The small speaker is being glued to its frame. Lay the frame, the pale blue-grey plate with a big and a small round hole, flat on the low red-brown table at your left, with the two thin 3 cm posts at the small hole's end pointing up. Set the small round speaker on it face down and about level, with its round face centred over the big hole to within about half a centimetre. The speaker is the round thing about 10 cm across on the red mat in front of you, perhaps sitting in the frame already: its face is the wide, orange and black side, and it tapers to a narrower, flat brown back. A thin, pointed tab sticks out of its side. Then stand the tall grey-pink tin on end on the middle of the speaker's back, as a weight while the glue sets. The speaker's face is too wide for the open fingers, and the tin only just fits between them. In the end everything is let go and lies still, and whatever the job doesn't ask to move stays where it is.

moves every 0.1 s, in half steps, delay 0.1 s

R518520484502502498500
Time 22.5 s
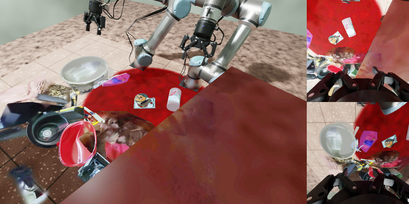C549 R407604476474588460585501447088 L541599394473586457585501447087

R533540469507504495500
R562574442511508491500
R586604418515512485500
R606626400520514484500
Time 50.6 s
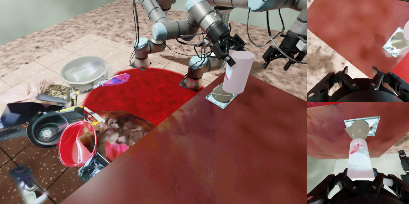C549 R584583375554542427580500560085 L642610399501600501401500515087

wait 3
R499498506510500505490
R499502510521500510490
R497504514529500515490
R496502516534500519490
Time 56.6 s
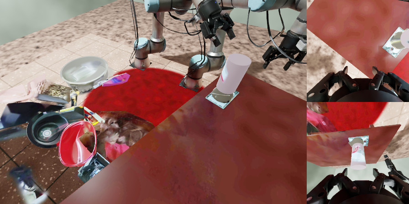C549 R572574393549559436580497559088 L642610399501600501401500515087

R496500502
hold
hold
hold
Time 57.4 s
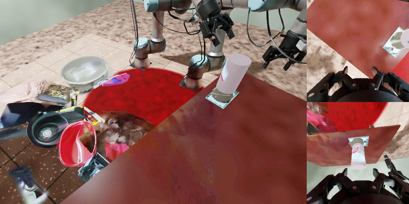C549 R571574393549559436581497559088 L642610399501600501401500515087

hold
hold
hold
hold
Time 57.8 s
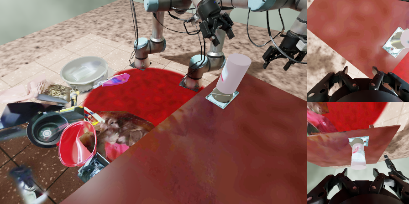C549 R571574393549560436581497559088 L642610399501600501401500515087

done
